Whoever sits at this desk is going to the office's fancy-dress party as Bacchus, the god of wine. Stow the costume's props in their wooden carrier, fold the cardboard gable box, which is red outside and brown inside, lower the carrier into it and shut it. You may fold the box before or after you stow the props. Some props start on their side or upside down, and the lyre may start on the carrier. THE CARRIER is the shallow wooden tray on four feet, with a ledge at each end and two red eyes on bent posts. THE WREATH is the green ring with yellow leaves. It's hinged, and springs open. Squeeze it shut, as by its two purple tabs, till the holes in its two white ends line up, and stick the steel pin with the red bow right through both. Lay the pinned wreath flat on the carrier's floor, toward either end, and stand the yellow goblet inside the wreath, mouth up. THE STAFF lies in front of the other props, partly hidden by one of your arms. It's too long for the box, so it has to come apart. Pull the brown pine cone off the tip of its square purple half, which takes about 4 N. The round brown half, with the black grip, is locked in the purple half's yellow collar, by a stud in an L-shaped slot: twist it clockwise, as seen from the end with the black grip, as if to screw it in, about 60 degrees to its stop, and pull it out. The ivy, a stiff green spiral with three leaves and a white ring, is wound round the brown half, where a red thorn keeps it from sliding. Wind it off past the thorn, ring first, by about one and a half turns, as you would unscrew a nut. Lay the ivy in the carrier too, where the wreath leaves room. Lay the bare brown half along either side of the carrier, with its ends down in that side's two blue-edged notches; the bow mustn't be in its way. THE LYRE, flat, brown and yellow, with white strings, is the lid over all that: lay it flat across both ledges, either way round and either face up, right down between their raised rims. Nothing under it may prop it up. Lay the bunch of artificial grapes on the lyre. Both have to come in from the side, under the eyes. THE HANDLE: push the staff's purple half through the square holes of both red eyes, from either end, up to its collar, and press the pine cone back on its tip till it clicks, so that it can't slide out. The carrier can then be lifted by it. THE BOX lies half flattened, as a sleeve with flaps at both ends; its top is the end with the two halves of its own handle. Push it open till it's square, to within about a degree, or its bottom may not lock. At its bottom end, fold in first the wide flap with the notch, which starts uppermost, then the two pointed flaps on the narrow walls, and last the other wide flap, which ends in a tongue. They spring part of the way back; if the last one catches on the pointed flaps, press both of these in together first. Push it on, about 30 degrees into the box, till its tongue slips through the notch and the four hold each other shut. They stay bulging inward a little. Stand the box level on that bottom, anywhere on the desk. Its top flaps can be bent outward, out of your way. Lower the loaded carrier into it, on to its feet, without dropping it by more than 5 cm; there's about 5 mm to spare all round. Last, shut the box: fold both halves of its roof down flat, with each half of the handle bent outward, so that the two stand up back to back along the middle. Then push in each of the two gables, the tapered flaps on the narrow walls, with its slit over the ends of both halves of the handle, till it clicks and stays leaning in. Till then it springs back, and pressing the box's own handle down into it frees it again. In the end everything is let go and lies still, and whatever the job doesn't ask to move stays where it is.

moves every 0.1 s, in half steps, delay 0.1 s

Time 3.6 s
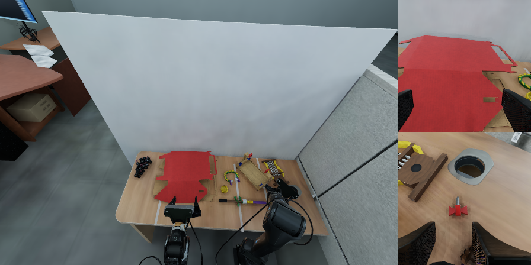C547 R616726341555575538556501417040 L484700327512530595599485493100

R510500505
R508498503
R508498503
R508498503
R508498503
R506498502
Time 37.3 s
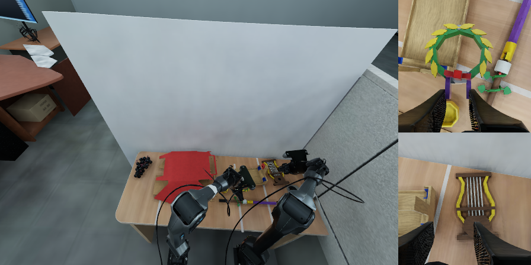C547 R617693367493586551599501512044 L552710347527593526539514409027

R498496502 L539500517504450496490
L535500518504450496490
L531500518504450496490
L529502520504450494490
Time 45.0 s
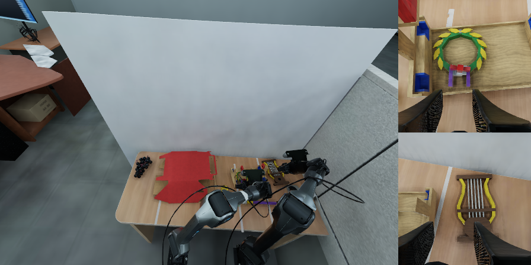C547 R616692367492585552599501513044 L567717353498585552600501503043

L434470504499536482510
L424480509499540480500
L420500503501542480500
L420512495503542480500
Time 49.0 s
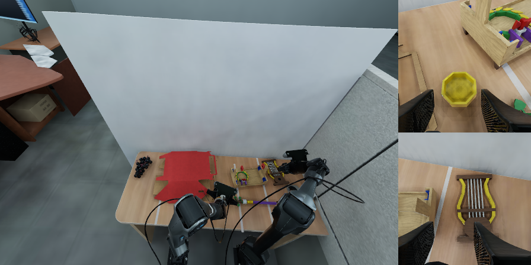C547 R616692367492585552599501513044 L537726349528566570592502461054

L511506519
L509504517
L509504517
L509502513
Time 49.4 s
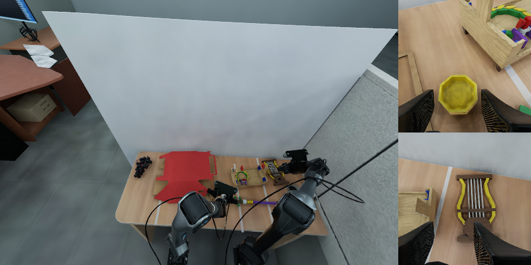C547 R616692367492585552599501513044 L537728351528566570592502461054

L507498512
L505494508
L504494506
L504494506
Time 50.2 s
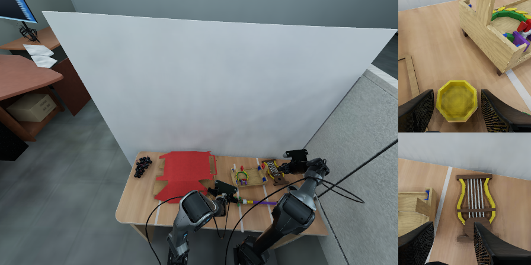C547 R616692367492585552599501513044 L538728352529565571592501462054

hold
L500500500500500500474
L500500500500500500474
L500500500500500500486
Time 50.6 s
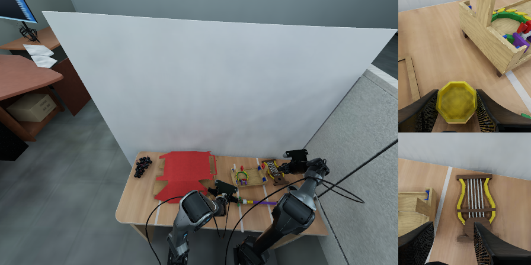C547 R616692367492585552599501513044 L538728352529565571592501462040

L500500500500500500488
L500500500500500500488
L500500500500500500488
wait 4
L500474498
L500450498500502498490
L506442498491510487490
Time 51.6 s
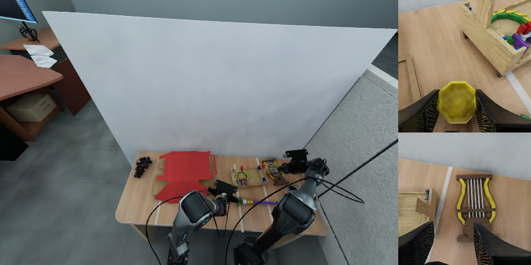C547 R616692367492585552599501513044 L538725352529564571592502462040

L512448497482518477490
L514458501476522476490
L518460503477522480490
L518464503477516488490
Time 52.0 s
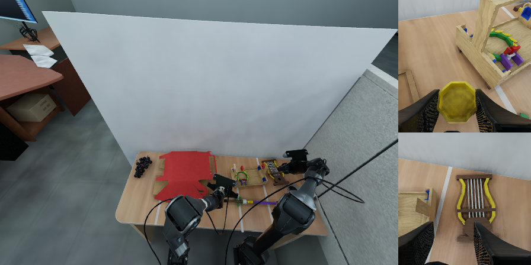C547 R616692367492585552599501513044 L540717354542567562588486455040

L518466505478510495490
L524470500478508499490
L520474499484500505490
L526472496487494509490
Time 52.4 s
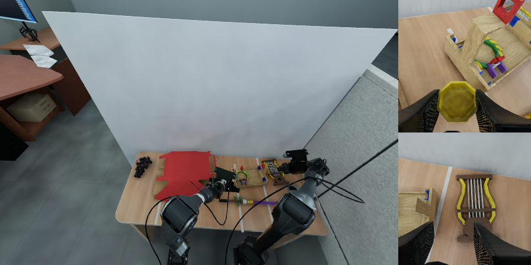C547 R616692367492585552599501513044 L543712356547571552585478452040

L540468497489484515490
L560460496491476517490
L548470497495478514490
L550480497497474512490
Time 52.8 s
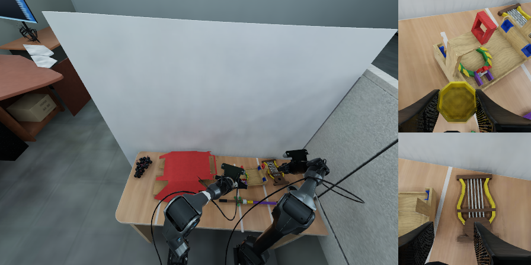C547 R616692367492585552599501513044 L552706356538576552590482460040

L558488494499470512490
L560490494499470512490
L562496502505464512490
L561506510509460515490
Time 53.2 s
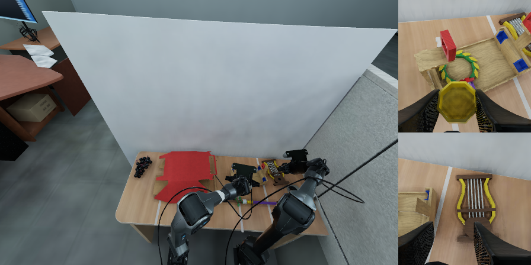C547 R616692367492585552599501513044 L563704356526578557596487474040

L552520525515456517490
L540528535517456517490
L518522529513468513490
L506520530513474511490
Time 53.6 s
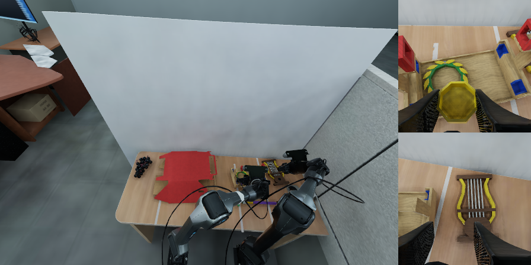C547 R616692367492585552599501513044 L573709361508574566600495494040

L498520530513476511490
L500520530515476511490
L497512518511484507490
L495508514509488507490
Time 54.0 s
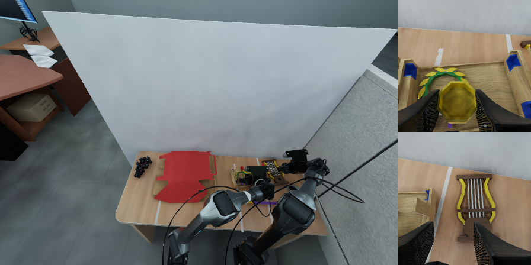C547 R616692367492585552599501513044 L574713366498570571600499504040

L495506512508488505490
L495506514508488505490
L493506513509488507490
L493506513507490508490
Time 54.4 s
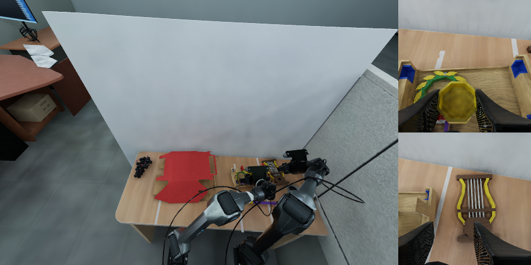C547 R616692367492585552599501513044 L574715368493568573600500509040

L491504513507490508490
L491504513506490506490
L491500509506490506490
L490496505504492504490
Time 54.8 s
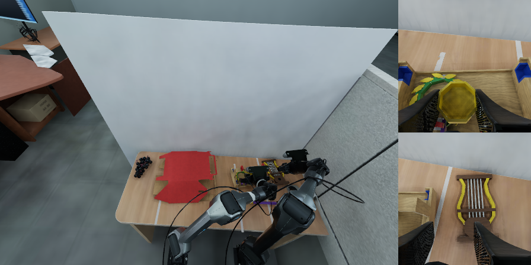C547 R616692367492585552599501513044 L575717370490566574599502512040

L488494503504494504490
L488492501504496504490
L490492501
L490494499
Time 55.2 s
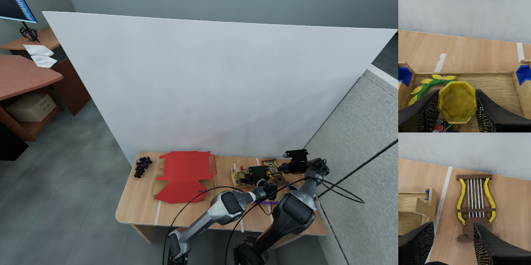C547 R616692367492585552599501513044 L574717371489565575599502513040

L490496499
L494496498
hold
hold
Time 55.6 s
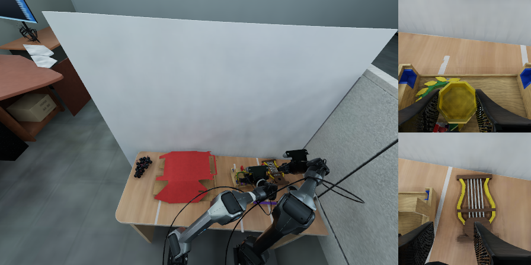C547 R616692367492585552599501513044 L573716371487565575599503515040

hold
hold
L486504503500500498490
L475508510502500498490
L475508512
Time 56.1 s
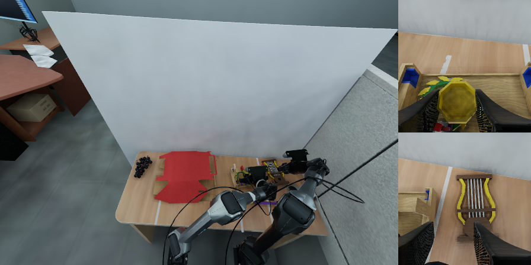C547 R616692367492585552599501513044 L571717370486564575599504515040

L483510513504502494490
L489510515502500494490
L493512513
L495512510
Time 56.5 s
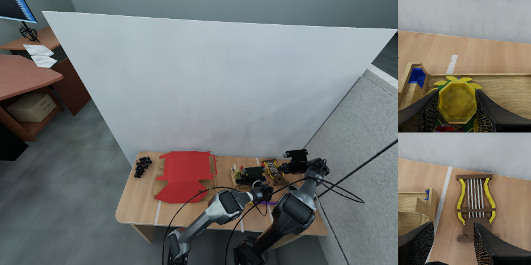C547 R616692367492585552599501513044 L569719371487563576599503515040

L497514508
L498514506
L500516506
L500518506
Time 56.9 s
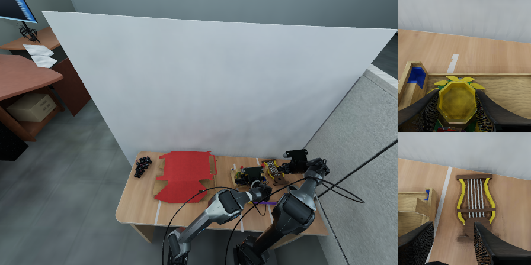C547 R616692367492585552599501513044 L568720372487563576599502515040

L500516506
L498514506
L498512506
L498512506
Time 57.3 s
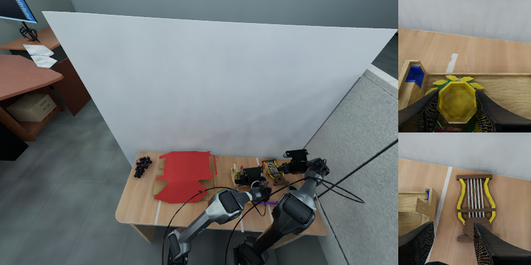C547 R616692367492585552599501513044 L568721372488563577599501515040

L498512504
L500510504
L500510504
L500506502
hold
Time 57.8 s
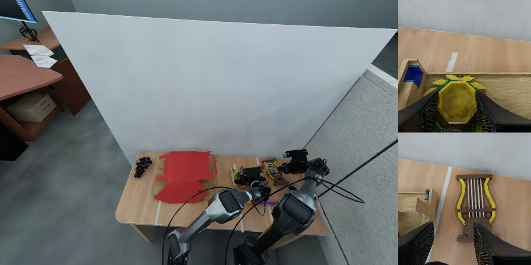C547 R616692367492585552599501513044 L568722372488564576599501515040

hold
L500500500502502500514
L500500500502500500507
hold
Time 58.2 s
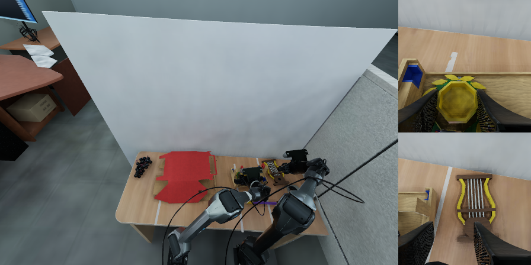C547 R616692367492585552599501513044 L568723372488563576599501514048

hold
hold
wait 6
R487510491496514506495 L505480484
R475518482493528513495 L510460469
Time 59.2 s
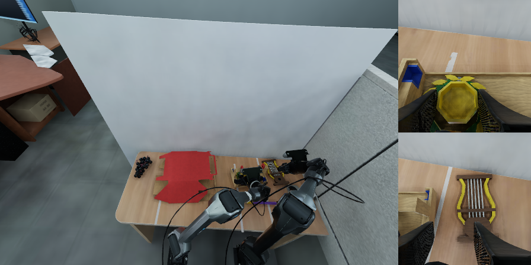C547 R616693366492585552599502512042 L568722372488563577599501515046

R468524476489538515500 L495448450496504500500
R468526476489540515500 L482442435490510497500
R477520484493530511500 L478456445490510497500
R481516485493528509500 L464472444488512497500
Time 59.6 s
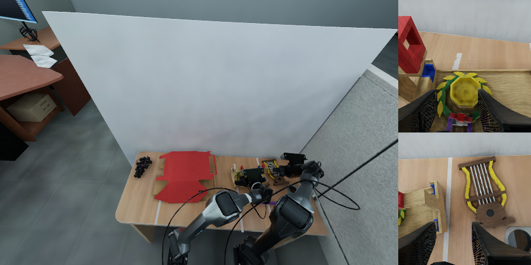C547 R611697362494588548599512490040 L565714365489565576599501513046

R481516485492526507500 L458480441486516497500
R479516485493528509500 L452480435484520497500
R477520484493530511500 L449476433482524497500
R477520482493530511500 L449476433482530499500
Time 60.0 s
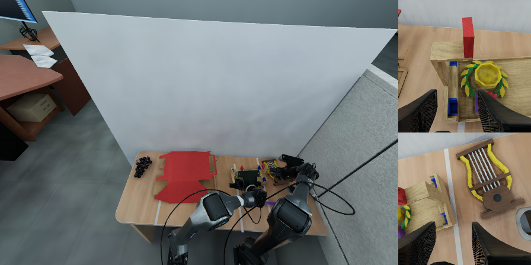C547 R607699359495589544595517475040 L556710356495570571600502505046

R477518484493528509500 L454480435482530499500
R475522480491532511500 L456484439482536501500
R470524478489538513500 L456486443482542503500
R466528474487542515500 L462490448482548505500
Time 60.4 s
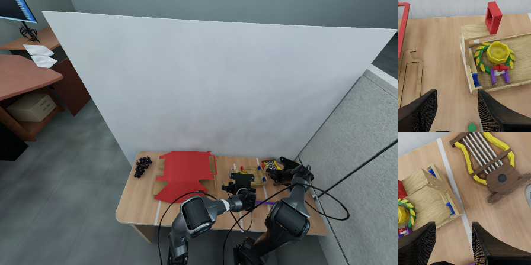C547 R602703355496592540588522458040 L547706347505576565599504487046

R464528472487544515500 L465492454482550505500
R466528472487544515500 L473496458482550505500
R466530472489544515500 L477496459482550503500
R466530472489544515500 L479498461482550503500
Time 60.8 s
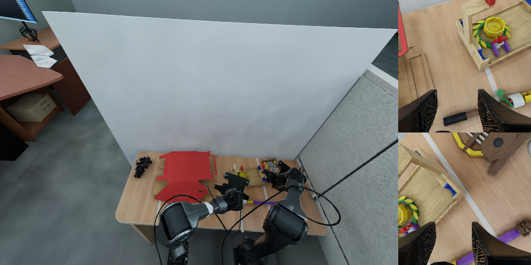C547 R595708349496594533572526435040 L540705341516583554592506462046

R464530472489542515500 L482498465482550505500
R464528474487542517500 L482498467484550505500
R466528474487542517500 L482498469484550505500
R466528472487542515500 L482500469486550505500
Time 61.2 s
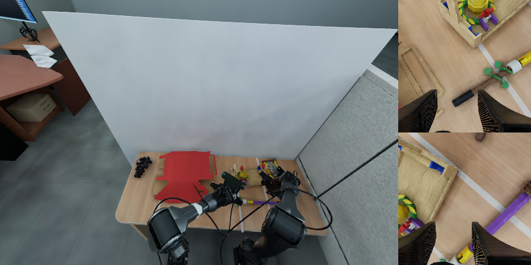C547 R589712344493596528551527418040 L535705336524589540579506439046

R464530470487542515500 L482502469484550507500
R462530470487542515500 L480504469484550507500
R464530472487544517500 L478504469484548507500
R464530472487544517500 L482502471484548507500
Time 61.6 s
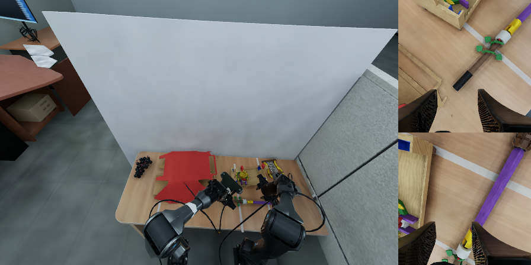C547 R582717339490597522527524407040 L530707332527593524560504420046

R464530472489544517500 L484502475484548507500
R460530473489542517500 L491504481484548507500
R460530475489542517500 L495510486484548507500
R473520484493530511500 L500518494484546507500
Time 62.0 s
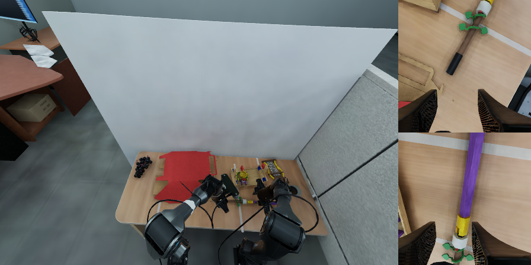C547 R576722333485597517502518402040 L527708328524597508537499407046

R486510495496516504500 L504522500482546507500
R496502502 L519530515482546507500
L530536526482544507500
L530526524488530503500
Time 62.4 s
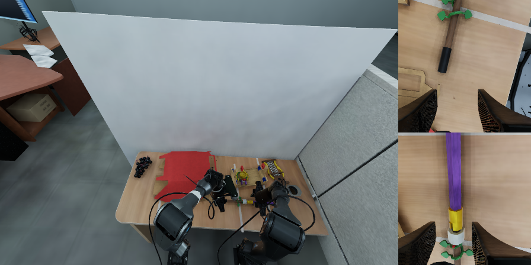C547 R574723332484597516494516401040 L527714330518598493513491401046

L528522522492522501500
L527518520494516498500
L527518520494514498500
L525516516494512498500
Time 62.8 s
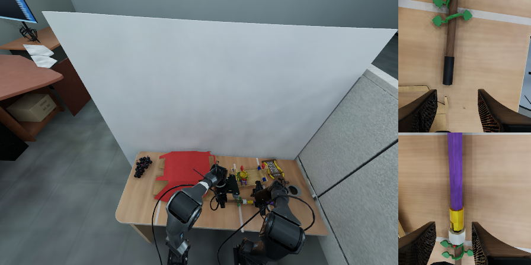C547 R574723333485597517495516401040 L530718334514598487503487401046

L523512512494510498500
L521510511496510498500
L521508511496508498500
L519508511496508498500
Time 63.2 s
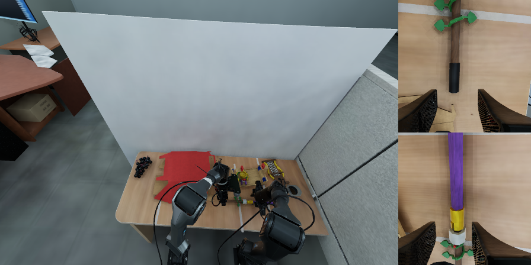C547 R574723333485597517495516401040 L532720336512598484499484401046

L519508511496508498500
L517506507498508496500
L514502503500504496500
L512500501
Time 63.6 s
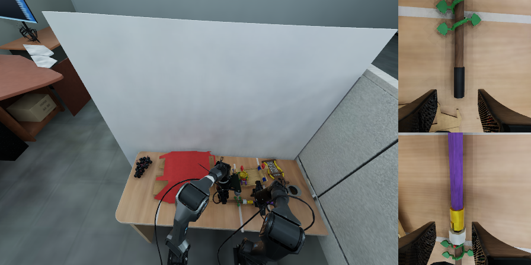C547 R574723333485597517495516401040 L533722337511598482496483402046

L512498501
L512498501
L512498501
L510498499
L508498499
L506500500
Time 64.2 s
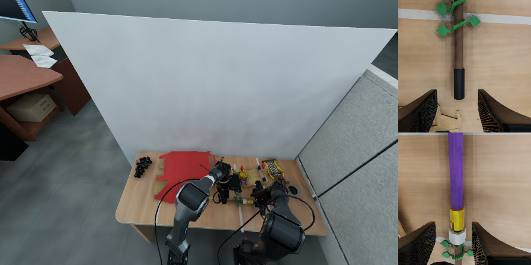C547 R574723333485597517495516401040 L534722337511598482496483402046

L504500502
hold
hold
hold
R498516502500500500494 L504516498500502500486
